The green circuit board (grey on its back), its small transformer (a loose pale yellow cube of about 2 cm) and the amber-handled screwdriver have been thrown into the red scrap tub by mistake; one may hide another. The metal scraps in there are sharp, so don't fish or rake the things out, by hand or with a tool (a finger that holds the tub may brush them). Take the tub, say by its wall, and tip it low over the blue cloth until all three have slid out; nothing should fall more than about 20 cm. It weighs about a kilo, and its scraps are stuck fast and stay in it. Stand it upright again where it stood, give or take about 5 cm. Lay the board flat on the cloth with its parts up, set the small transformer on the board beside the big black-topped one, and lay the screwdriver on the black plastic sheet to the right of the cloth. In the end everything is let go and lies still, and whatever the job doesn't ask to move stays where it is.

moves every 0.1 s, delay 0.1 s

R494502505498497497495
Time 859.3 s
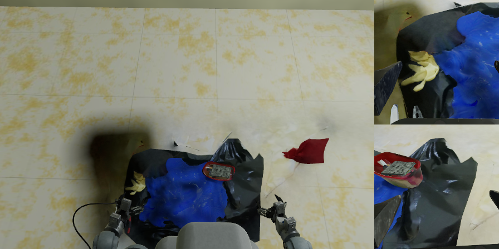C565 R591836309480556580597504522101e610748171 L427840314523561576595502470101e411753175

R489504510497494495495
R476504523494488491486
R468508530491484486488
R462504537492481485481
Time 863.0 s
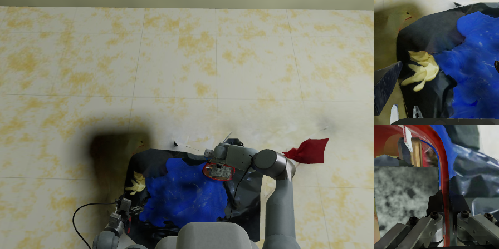C565 R540877363502599512521488597007e578730316 L427840314523561576595502470101e411753175

hold
hold
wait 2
R501495501
R501490501
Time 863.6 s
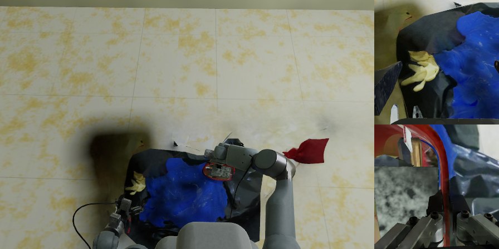C565 R540877363502599512521488597006e578730316 L427840314523561576595502470101e411753175

R498480499501498500494
R495471499501497500495
R478473491504491500495
R465482481507485501495
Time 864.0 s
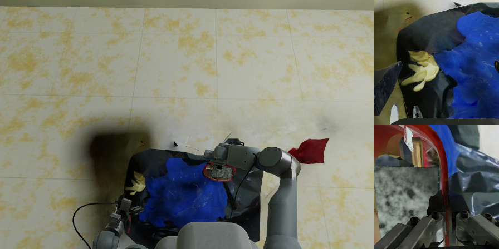C565 R539870361502599513517486598006e580724317 L427840314523561576595502470101e411753175

R456488467506481502495
R455489462506481501495
R459489469508482501495
R462489473509482502495
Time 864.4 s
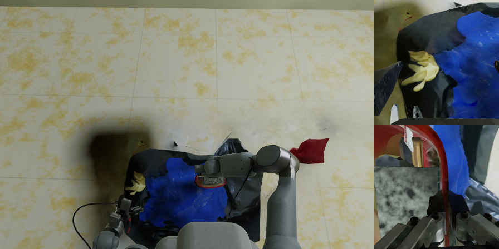C565 R523866350497597523493476597006e577721318 L427840314523561576595502470101e411753175

R466491475511484503495
R468492476512486504495
R470494476513487505495
R472495476514487506495
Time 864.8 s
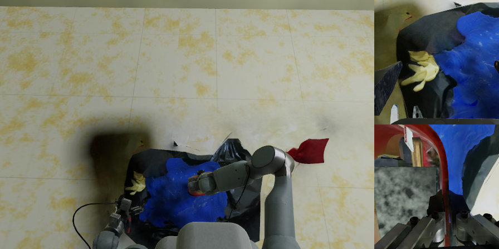C565 R509863341487592538473460588006e574723318 L427840314523561576595502470101e411753175

R473495479514488507495
R474495480514489507495
R477495485515491508495
R481495489515493509495
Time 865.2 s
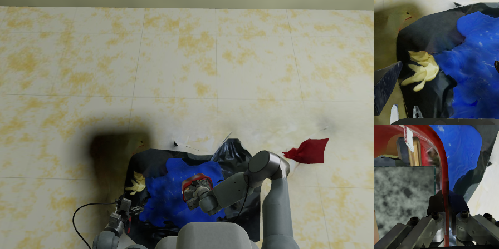C565 R499862333472580553465440572006e573732316 L427840314523561576595502470101e411753175

R488495495516496509495e500529490
R493495501517498509495e502531488
R495494505517499510495
R495493507517499511495
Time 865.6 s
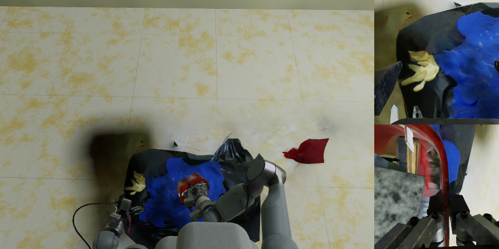C565 R495861330461563567469422554006e573745312 L427840314523561576595502470101e411753175

R495492509517500510495
R494491510516500510495
R492488511516500510495
R492487514517500510495
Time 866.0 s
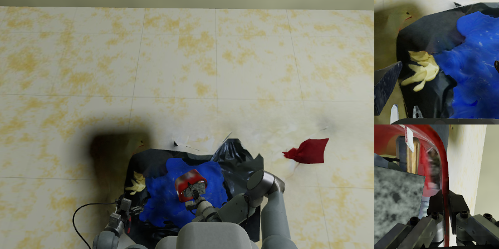C565 R494860332454541579480409536006e575758304 L427840314523561576595502470101e411753175

R491485514516500510495
R489482514516499510495e508526476
R489479514516499510495e511526475
R494481516515501509495
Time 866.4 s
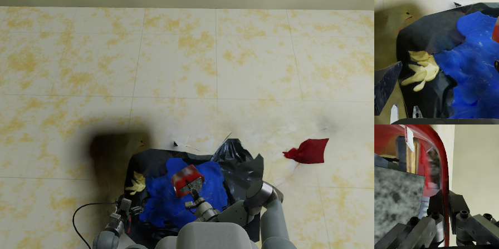C565 R491857335449519584491402517006e575769296 L427840314523561576595502470101e411753175

R495479515515501509495
R491476513515500509495e499519478
R491478509515500509495e499521474
R498484510513501509495
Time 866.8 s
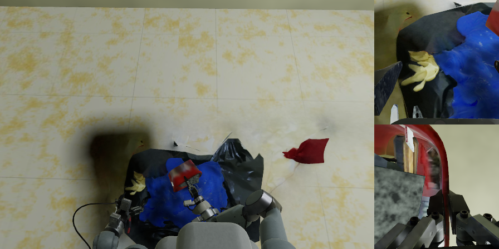C565 R489852339449498586501400498006e575777287 L427840314523561576595502470101e411753175

R500486509513501508495
R496483506514500507495e487518475
R496486503510500505495e494515477
R502492505506502504495
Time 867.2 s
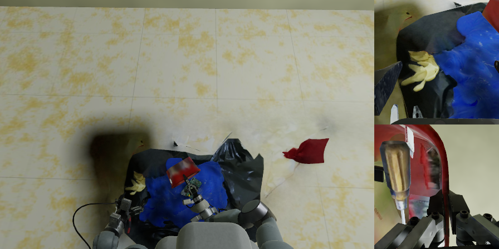C565 R488849341450481584510402484006e570784278 L427840314523561576595502470101e411753175

R502493505504501502495
R498490501504499502495
R497490500503499502495
R497491500
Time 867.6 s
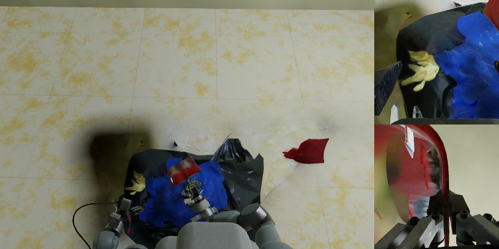C565 R489849342451478584511402481006e569786275 L427840314523561576595502470101e411753175

R496492500
R496492500
R497491500
R498491500
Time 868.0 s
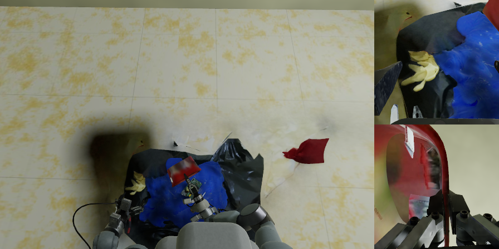C565 R489849342451478584511403481006e569786275 L427840314523561576595502470101e411753175

R498491500
R498492501
R498492501
R498493502
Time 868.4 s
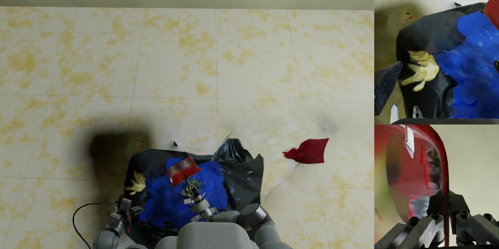C565 R489848341451477584512403480006e569786275 L427840314523561576595502470101e411753175

R498493501
R498493501
R498494501
R498494501
R498494501
R498493501
R498493501
R498495501
R499496501
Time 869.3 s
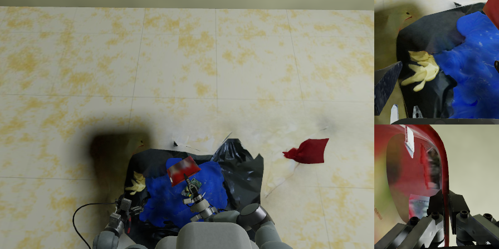C565 R489848342451477584512403480006e569786275 L427840314523561576595502470101e411753175

R499496501
R499496501
R498496500
R498496500
R499497500
R499497500
R499497500
R499497501
R500497501
R500497501
R500498501
R500498501
R500498500
R499498500
R499498500
R501498501497501498495
R503499502494502497495
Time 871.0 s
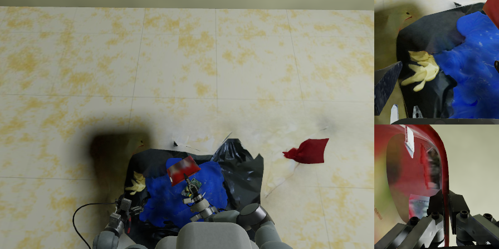C565 R488847342451477584511403480006e570786276 L427840314523561576595502470101e411753175

R508499505488503495495
R510500506483504493495e546483512
R511497506481505492495e546480510
R510494505481506493495
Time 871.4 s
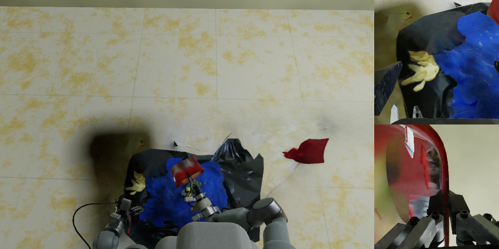C565 R493850344455500589500400499006e582779282 L427840314523561576595502470101e411753175

R507492506481505494495
R507494505482505493495
R508495505482503491495e471437562
R513496507481504491495e484442546
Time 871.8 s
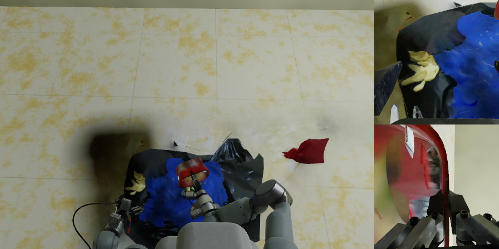C565 R499851346466529589493404528006e584764297 L427840314523561576595502470101e411753175

R516498508482506494495
R514500507482507496495
R517502509481509497495
R520501513482510497495
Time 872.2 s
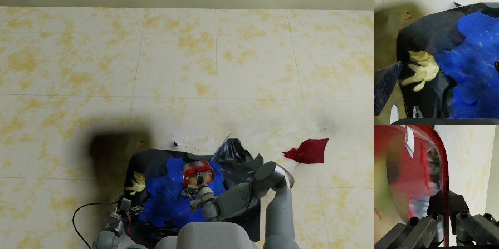C565 R506853348478557579490418556006e581745310 L427840314523561576595502470101e411753175

R521502514483511498495e497460515
R523503514483511499495e495460513
R522503515483510499495
R526504517483512498495
